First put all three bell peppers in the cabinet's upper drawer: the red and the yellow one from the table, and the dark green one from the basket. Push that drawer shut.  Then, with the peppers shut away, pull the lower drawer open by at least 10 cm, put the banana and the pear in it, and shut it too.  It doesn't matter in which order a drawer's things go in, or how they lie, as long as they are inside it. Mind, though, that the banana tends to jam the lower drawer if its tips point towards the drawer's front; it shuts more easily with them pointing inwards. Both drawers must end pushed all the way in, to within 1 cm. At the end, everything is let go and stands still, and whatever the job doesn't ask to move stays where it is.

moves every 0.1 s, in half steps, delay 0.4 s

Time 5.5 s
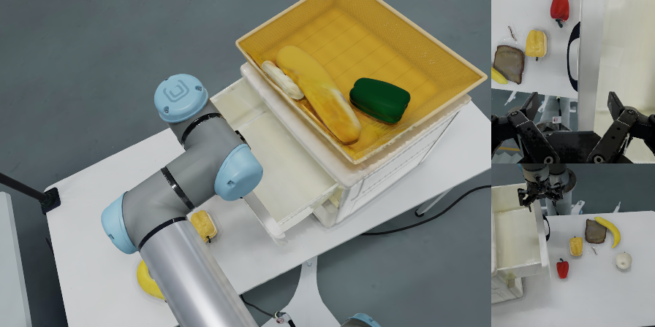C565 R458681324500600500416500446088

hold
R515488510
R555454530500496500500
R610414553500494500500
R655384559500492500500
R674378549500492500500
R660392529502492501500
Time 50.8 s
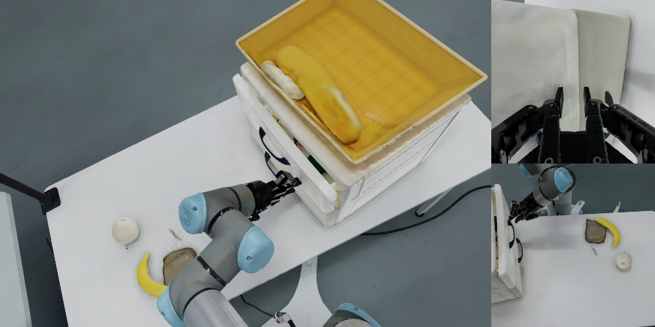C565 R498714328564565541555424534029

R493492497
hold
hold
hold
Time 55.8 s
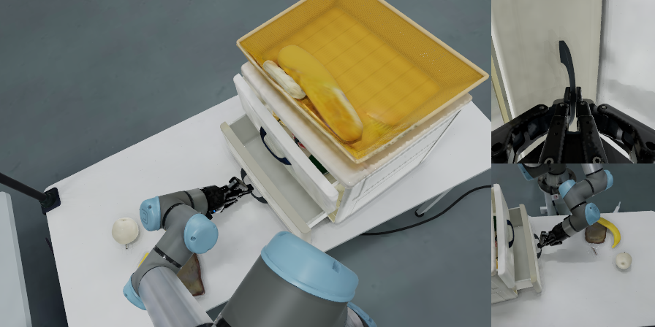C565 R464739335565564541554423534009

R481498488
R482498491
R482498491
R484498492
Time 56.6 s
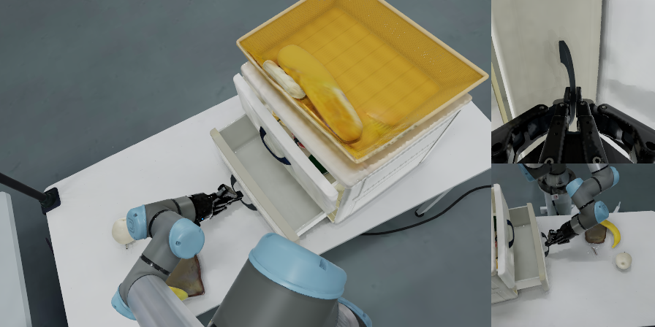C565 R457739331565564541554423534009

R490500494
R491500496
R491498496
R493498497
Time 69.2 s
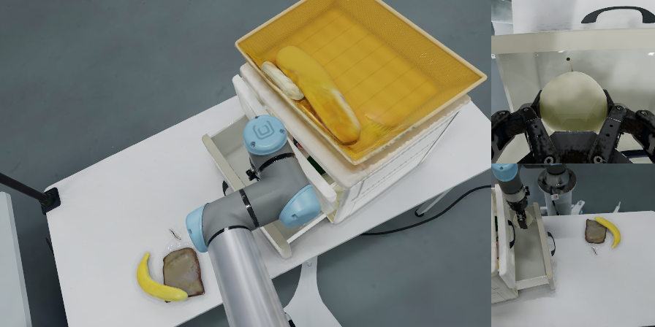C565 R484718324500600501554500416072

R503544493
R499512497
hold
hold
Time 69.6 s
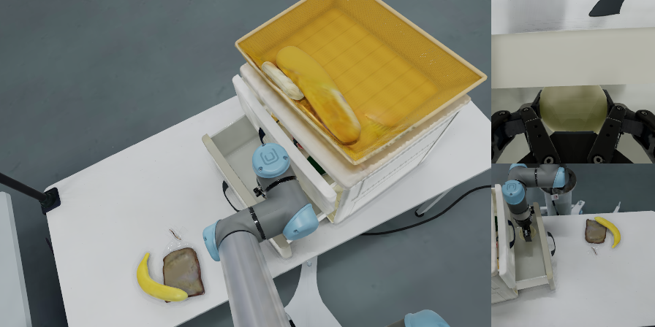C565 R485745324500600500554500416072

hold
R500506500
R500510500
R500514500
R500512500
R500512500
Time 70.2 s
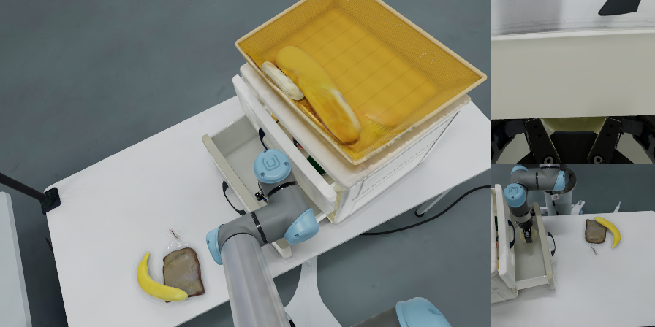C565 R485749323500600500554500416072

R500510500
R501508498500500500517
R501508498500500500517
R500504500500500500517
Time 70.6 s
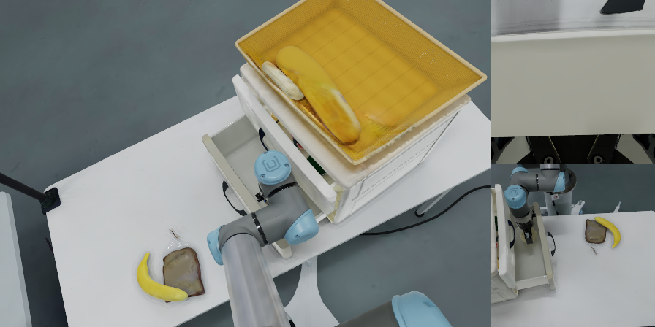C565 R485751323500600500554500416072

R500502500498500499512
R500488500
R499476502
R499478502
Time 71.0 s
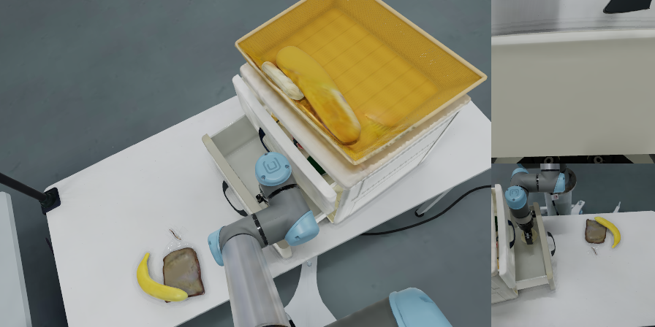C565 R485752323500600501554500416083

R499490502
hold
hold
hold
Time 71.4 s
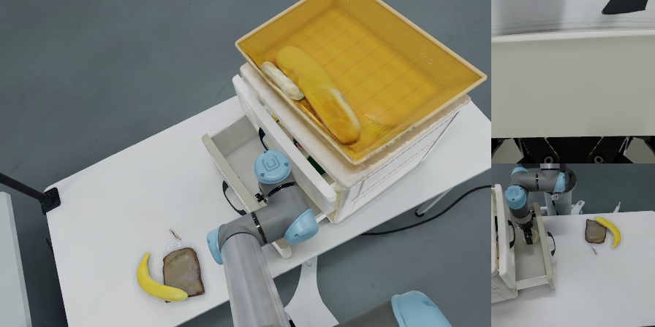C565 R485750323501600499554499416089

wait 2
R495486502
R486448503
R476400501
R472364494
R474354484
R481366476499500502500
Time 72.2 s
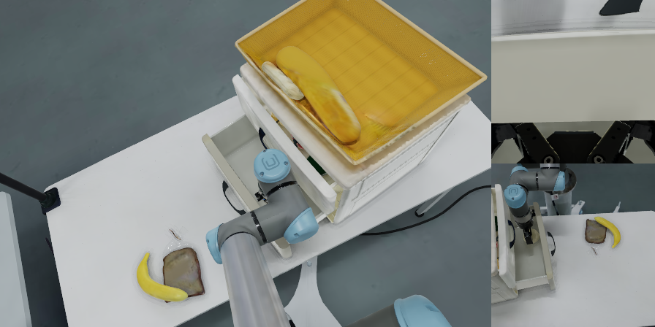C565 R485748323501600499554499416089

R489408479
R495456490
R497490497
hold
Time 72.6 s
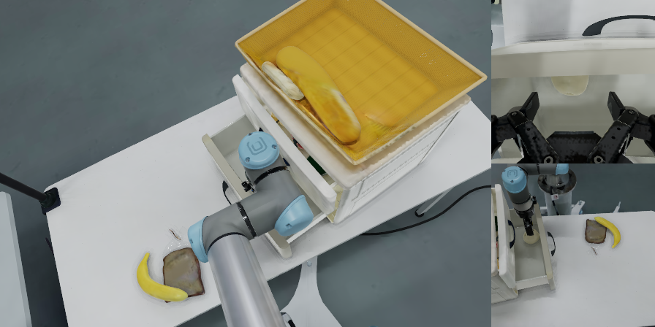C565 R480722321500600499554499416089

hold
hold
hold
R493502502500496500500
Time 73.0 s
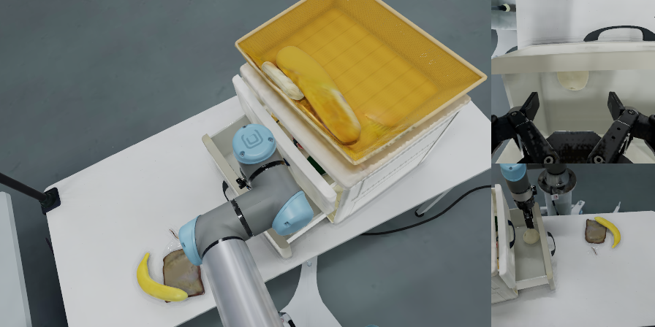C565 R479716319500600499554499416089

R474506501496486500500
R445512503490470498500
R414518501484454498500
R387526498482442497500
R365532489477430498500
R350538479473422498500
R338544466468414499500
R331552450467412498500
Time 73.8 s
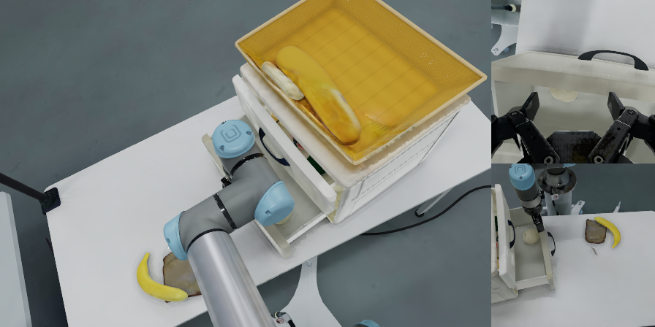C565 R465719320502600491573492432089

R328556434464410499500
R331560421464412499500
R341562407461414500500
R352562399462418498500
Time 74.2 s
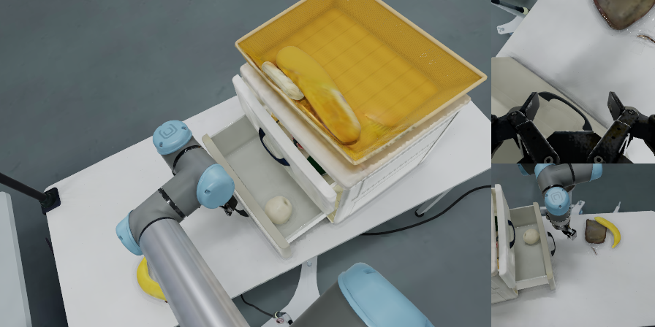C565 R440726315510597478595484474089

R369560394462424498500
R387556397467434498500
R409552403470442499500
R429544417475454499500
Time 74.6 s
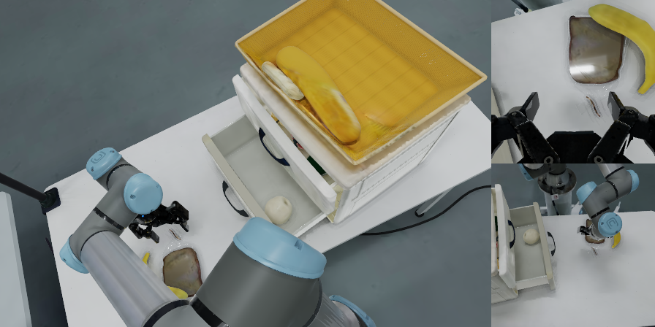C565 R409737300527590466593484533089

R450534436479466498500
R468522460488480498500
R487510482494490500500
R497504497
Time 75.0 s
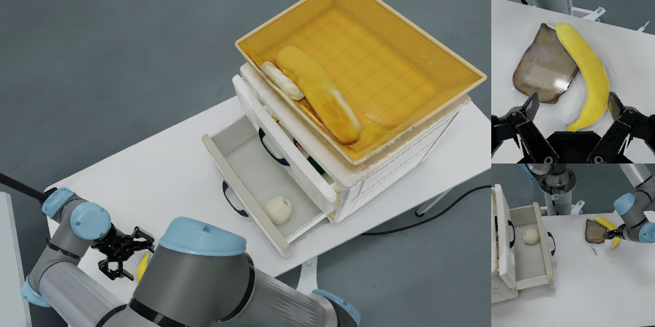C565 R390746281543582462571495570089

hold
hold
hold
R506512496500500500472
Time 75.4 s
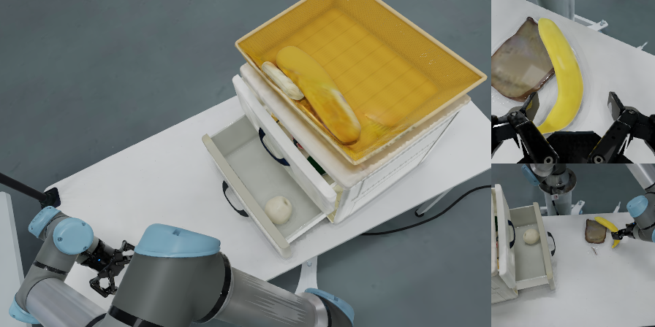C565 R384750274548579462562500579089

R512518492500500500472
R515524489501500498473
R512518490500500500489
R511518489
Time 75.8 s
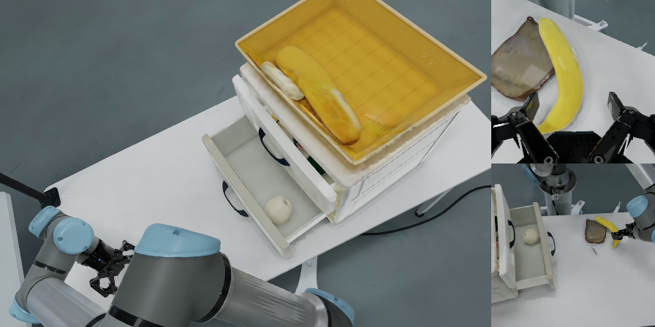C565 R384750274548579462562500579088

R511516489
R508514490
R507510492
R507510494
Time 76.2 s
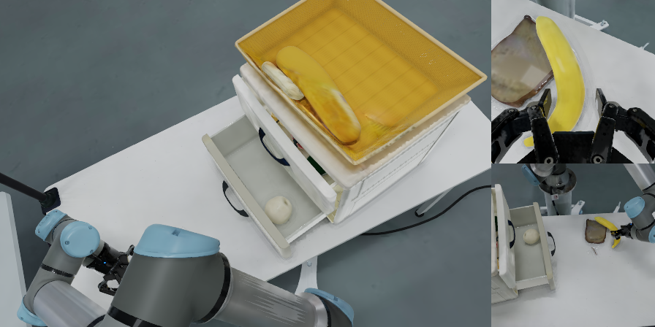C565 R387754273549579462562500579060

R507508494
R507508494
R507508494
R504506495
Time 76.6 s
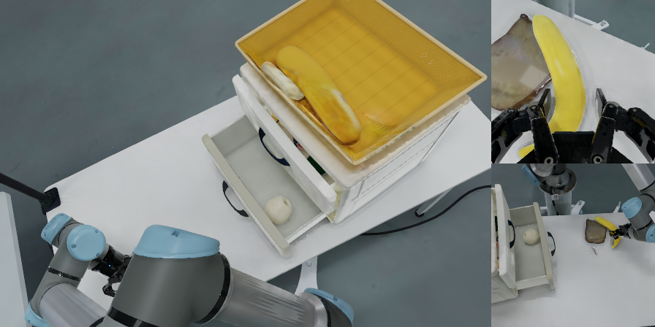C565 R388757271548579462562500579060

R504506495
R504504495500500500460
R503504497500500500460
R501500498500500500460
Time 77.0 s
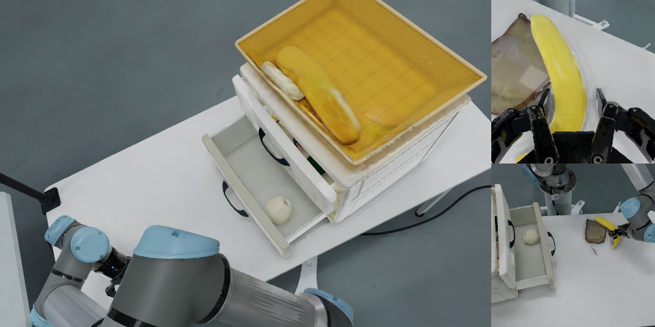C565 R389758271548579462562500579060

R499500497502500501460
R501488498500500500462
R501476498500500500463
R500478500500500500463
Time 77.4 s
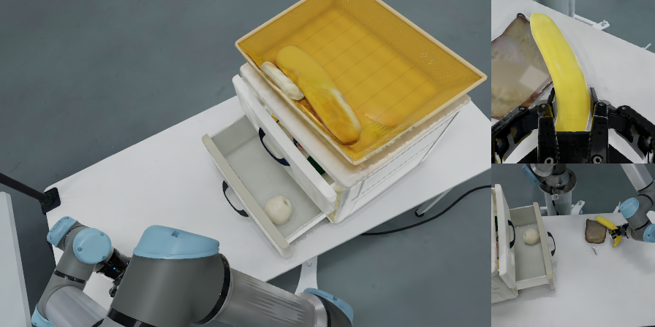C565 R390759270548579462562500579041

R497488501
hold
hold
hold
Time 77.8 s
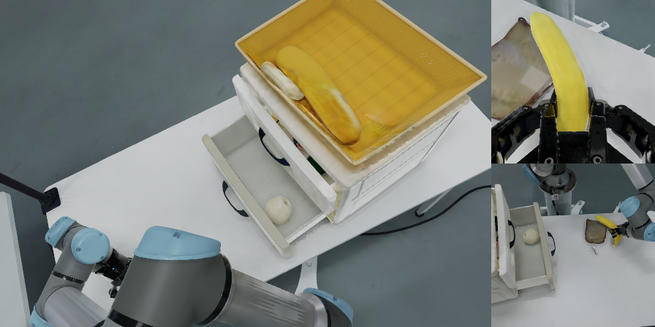C565 R390757270549578462562500579038

R499492513
R505476543497498507490
R513454584492494514490
R527430626490490520490
R545410656489488524490
R570392676489486528490
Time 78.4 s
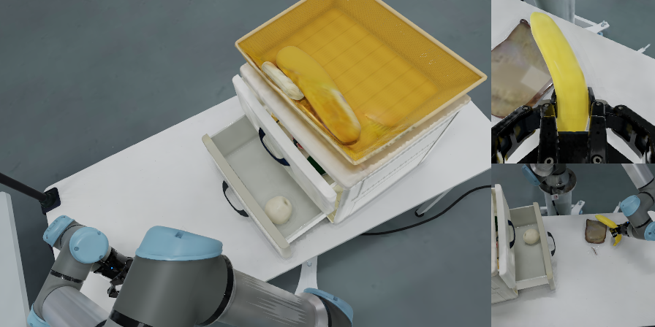C565 R390755272548579462562501579038

R593382681490484531490
R615376677493482529490
R631378661494482526490
R633384639495484524490
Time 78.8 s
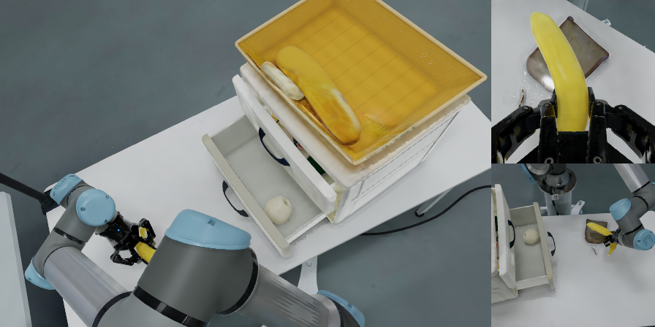C565 R396742294540582459556513582038

R627400611497486520490
R603422578499490515490
R568450545501494509490
R531478518
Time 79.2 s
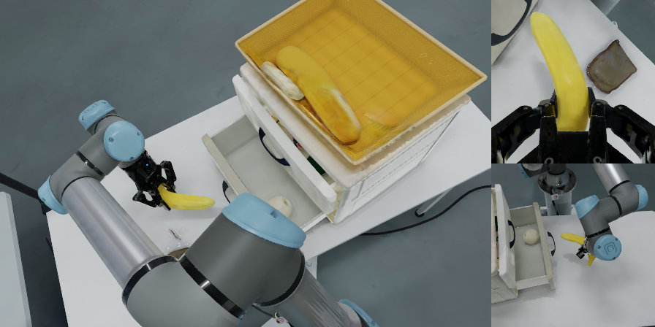C565 R417720326529586459543526586038

R509494505
hold
hold
hold
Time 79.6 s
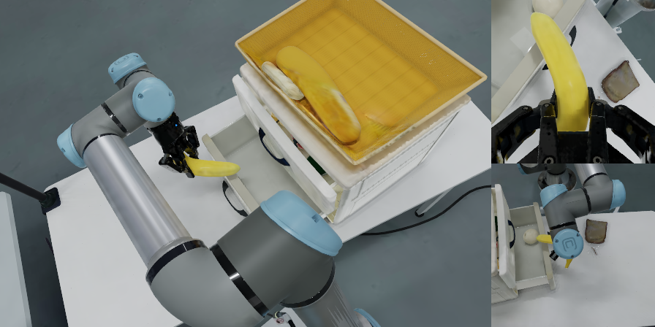C565 R434707339524589460535530589038

R503502503499498502490
R505504508501492509490
R510506519503484520490
R516506525504476529490
R523504535508470535490
R526504538511466538490
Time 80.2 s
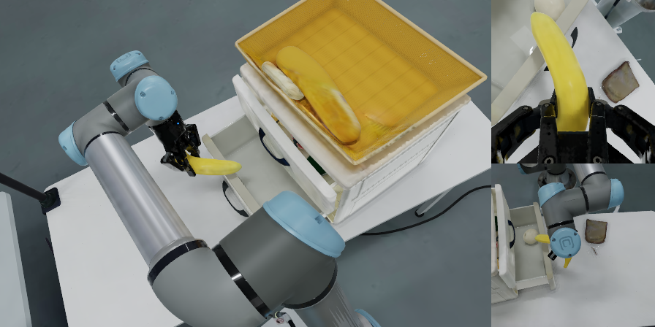C565 R434706340523589460534531589038

R529502541515462540490
R532498540517460539490
R533496538519460535490
R532494534521462529490
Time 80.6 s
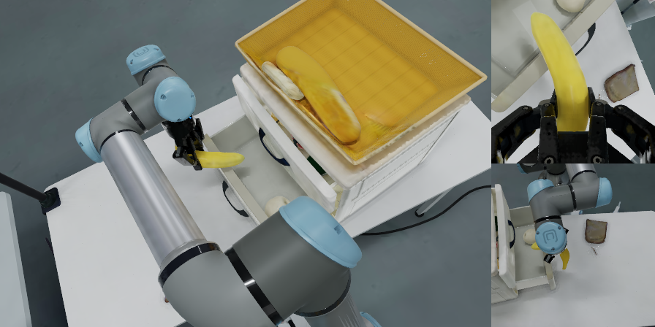C565 R438708345512593467514532594038

R527494530519466524490
R522492521517474517490
R515494512509484510490
R507498505505494504490
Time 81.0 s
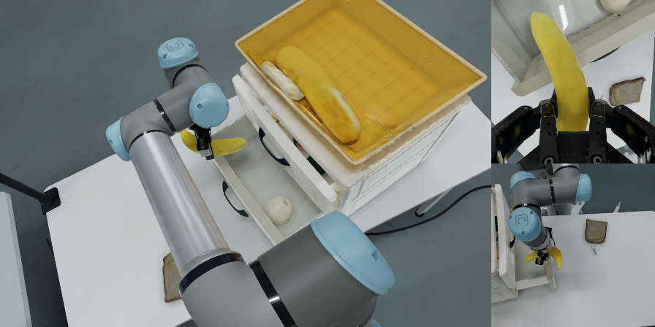C565 R444707353495598480480519596038

hold
hold
hold
hold
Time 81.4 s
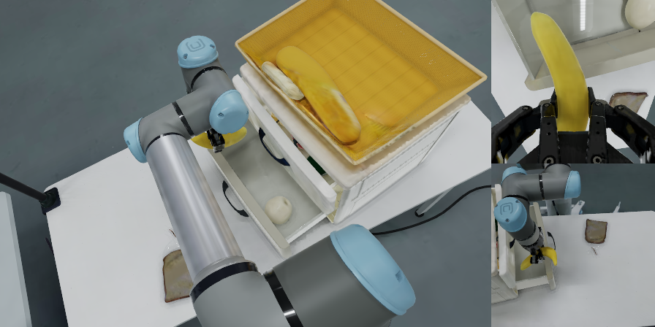C565 R447706356489598486467509594038

R506510502502498501490
R512520507504494500490
R515526510507492498490
R517526513507492498490
R510518508504496500490
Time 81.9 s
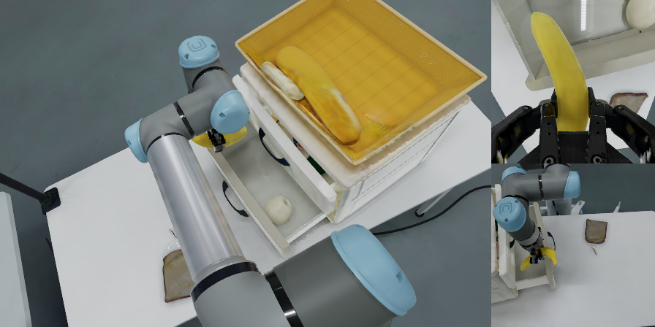C565 R447706357489598487467509594037

R512518509504496500490
R512524509505496498490
R517528511507494498490
R517530511507492498490
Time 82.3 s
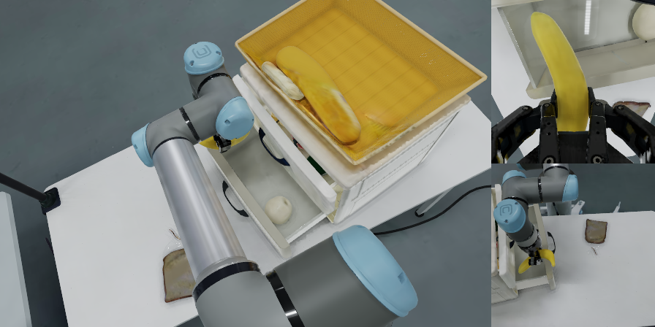C565 R450710358490599490463506593037

R512522507504494500490
R513520505504498495490
R516524504505504491490
R519530505506504490490
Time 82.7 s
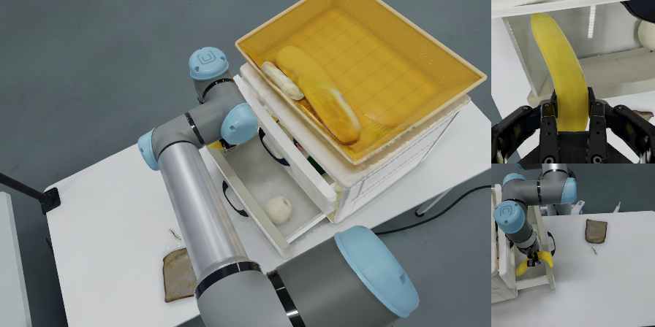C565 R452714360490599493460502592037

R516526504505502491490
R516522504505502491490
R518526505506502490490
R518528505507504488490
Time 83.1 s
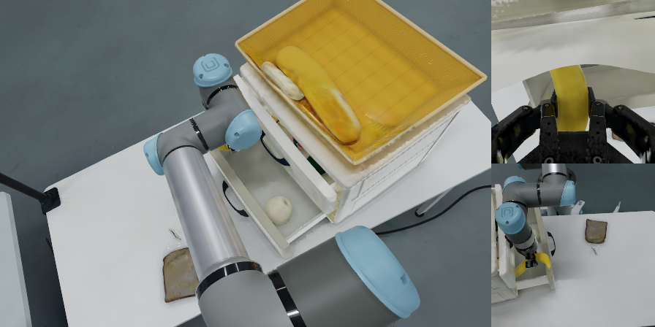C565 R455718361494600497460500591037

R516524504506502490490
R516526502505502491490
R518526503505500491490
R518530505506500490490
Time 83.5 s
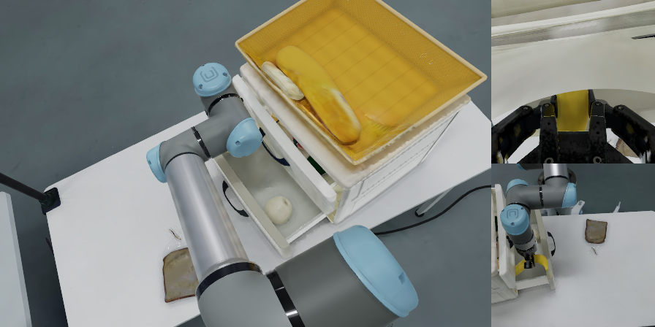C565 R459723362501600501461499592037

R514526503506500490490
R514526503506500490490
R516526502506502490490
R519528505506500490490
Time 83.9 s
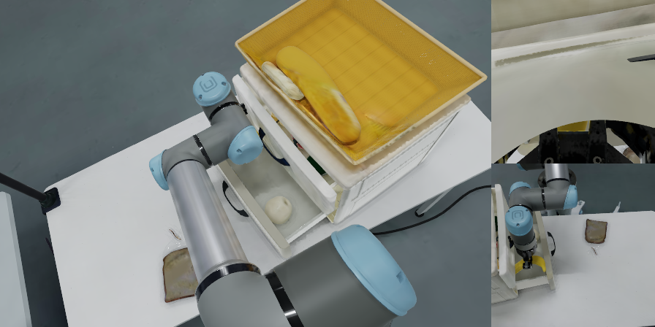C565 R462727362506600505462498593037

R516526504504500491490
R516526504504500491490
R516528502506502490490
R518530503509502488490
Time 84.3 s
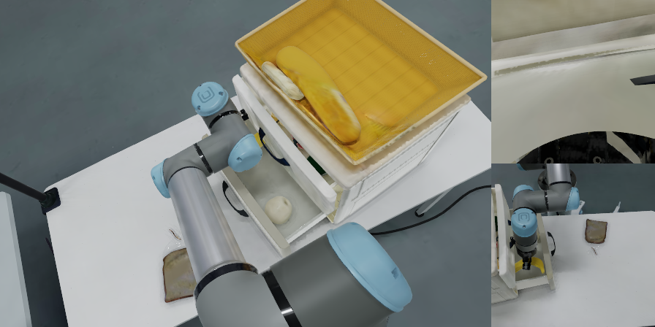C565 R465732363513599509463496593037

R518530503509502488490
R518530503506502490490
R518530503506502490490
R516526504506502490490
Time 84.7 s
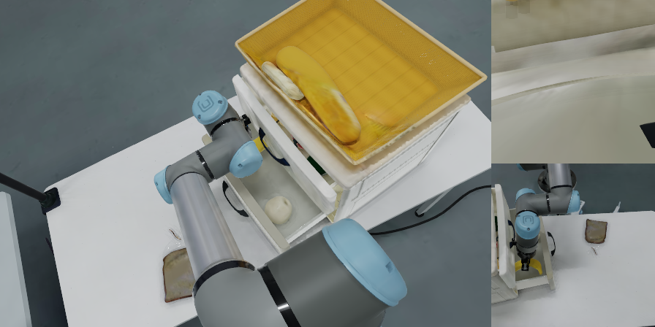C565 R469736364519597513463495593037

R514528503505502491490
R513532501505502493490
R513534501503500493490
R511532500503500493490
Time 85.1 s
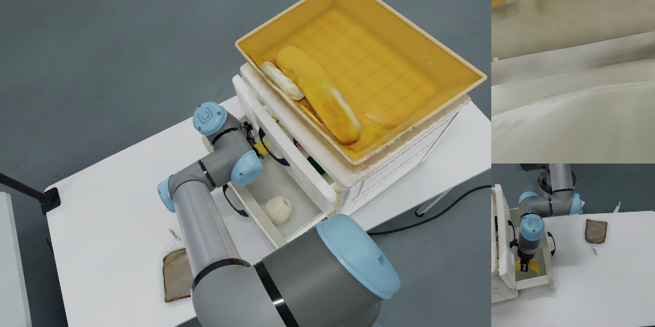C565 R472740364525595517464493593037

R510530502503500493490
R506524500
R506522500502500494490
R506522500
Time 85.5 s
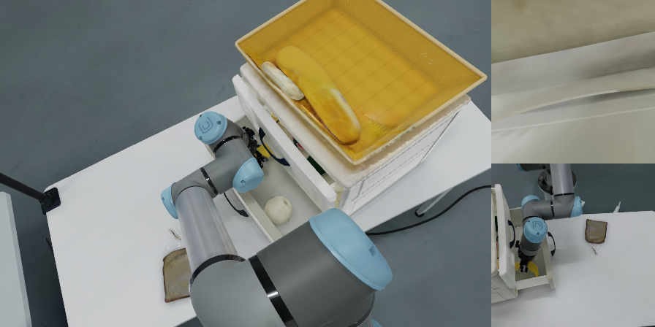C565 R474745365530594519465492593037

R508524501504500495490
R506522502
R506520500502500494490
R504518500
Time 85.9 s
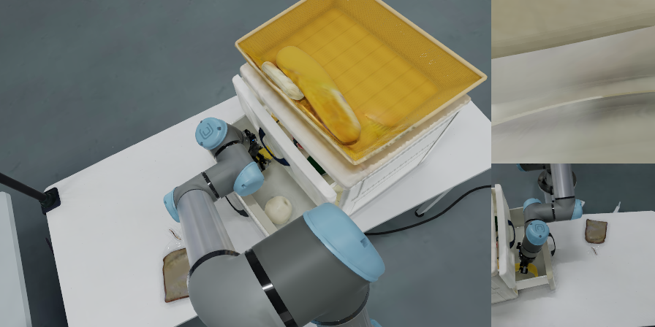C565 R476750365533592521465491593037

R504516500501500496490
R504516500
R504514500501500496490
R504514500
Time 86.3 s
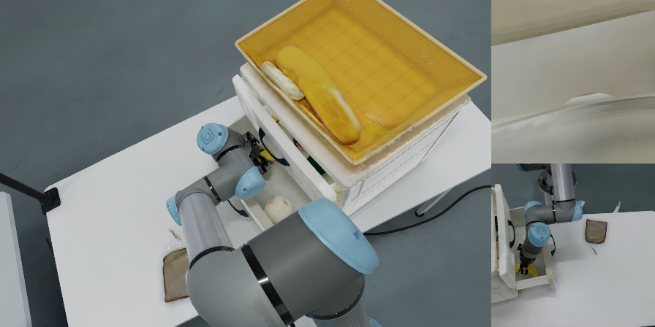C565 R477753365535591522464491593037

R504512501
R502508501
R500506500501498498516
R500506500501498498516
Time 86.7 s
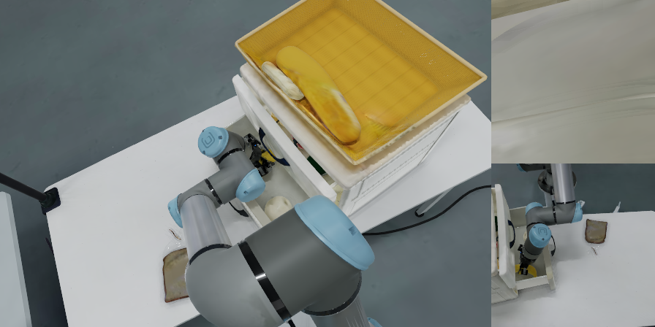C565 R478755365536590523464490593037

R500506500501500498516
R500506500500500500510
R495494496
R490482494
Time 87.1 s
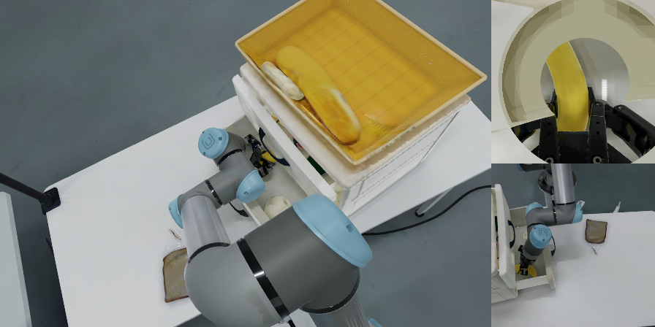C565 R479756365537590524464490593040

R492482493
R494492498
hold
hold
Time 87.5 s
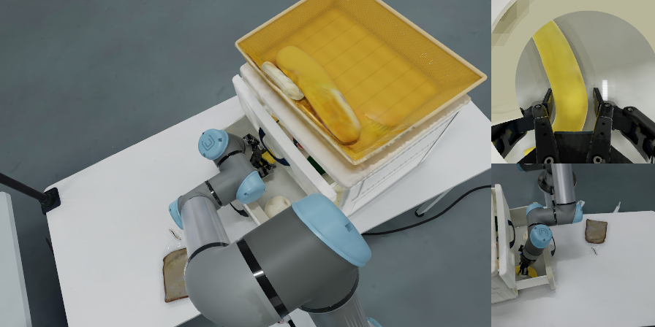C565 R478756365537590524464490593053

hold
R494492498499496497500
R487470495492486493500
R477436487487472484500
R467404479481458478500
R463378469477448472500
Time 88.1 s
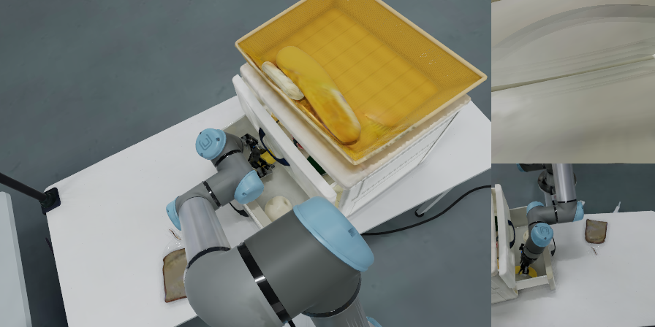C565 R477754364537590524464490593053

R464360460471440470500
R469352452470438467500
R476352446470438467500
R484360447472444468500
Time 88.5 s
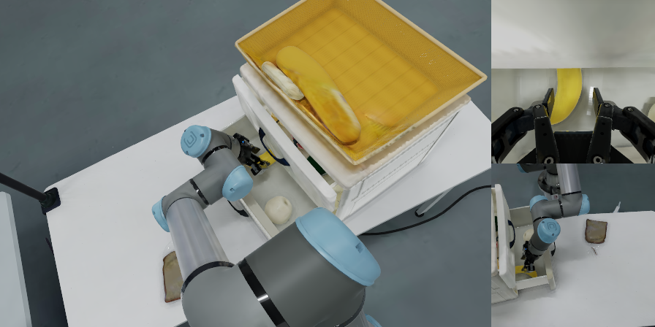C565 R472739361543587523443507582053

R491376451474452473500
R496404460481462478500
R499440474488476487500
R500472489494488493500
